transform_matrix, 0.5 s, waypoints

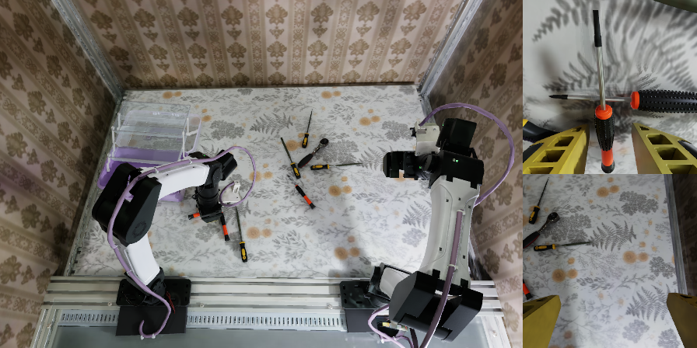R 281 -370 226, 57 -1 -82, 0 -100 1, 93. L 241 178 13, -7 16 -98, -94 -35 0, 34. Camera -150 -38 954, 48 5 -87, 2 -100 -5
right matrix: 0.825 0.001 0.565 0.281 0.004 -1.000 -0.005 -0.370 0.565 0.007 -0.825 0.226; gripper: 0.093
left matrix: 0.347 -0.936 -0.066 0.241 -0.921 -0.353 0.163 0.178 -0.176 0.005 -0.984 0.013; gripper: 0.034

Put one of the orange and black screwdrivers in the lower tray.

right matrix: 0.825 0.001 0.565 0.281 0.005 -1.000 -0.006 -0.370 0.565 0.007 -0.825 0.226
left matrix: 0.343 -0.938 -0.050 0.243 -0.926 -0.346 0.152 0.179 -0.160 -0.006 -0.987 0.040; gripper: 0.000
